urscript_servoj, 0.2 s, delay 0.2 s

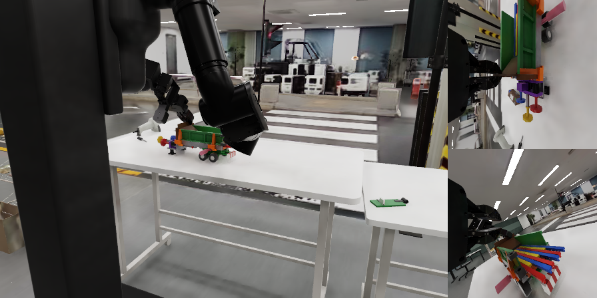R joints 11 -24 7 -94 -134 40 -5, 429 -91 200, 69 72 -3, -34 29 -90, 19. L joints -56 37 -86 -103 -85 -9 -64, 520 61 144, 71 -6 -70, 8 100 0, 5. Camera -728 -628 412, 89 37 -27, 39 -92 0
servoj([0.2004, -0.4131, 0.1141, -1.6487, -2.3381, 0.7068, -0.0838]) # right
rq_move(208) # right
servoj([-0.9699, 0.6456, -1.4956, -1.8050, -1.4854, -0.1584, -1.1131]) # left
rq_move(244) # left

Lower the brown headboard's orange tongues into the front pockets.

rq_move(205) # right
servoj([-0.9711, 0.6456, -1.4956, -1.8038, -1.4827, -0.1592, -1.1126]) # left
rq_move(192) # left
